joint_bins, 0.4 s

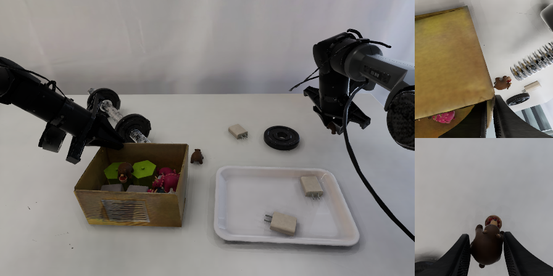R joints 5 143 -127 -19 67 70, 549 -322 76, 24 -35 -91, -86 -52 -3, 31. L joints -1 126 -93 -52 67 -55, 458 183 95, 17 -66 -73, 96 -5 27, 6. Camera -8 -16 457, 80 1 -60, 0 -100 -1

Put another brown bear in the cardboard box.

153 99 148 126 129 124 69 128 128 128 128 128 128 3
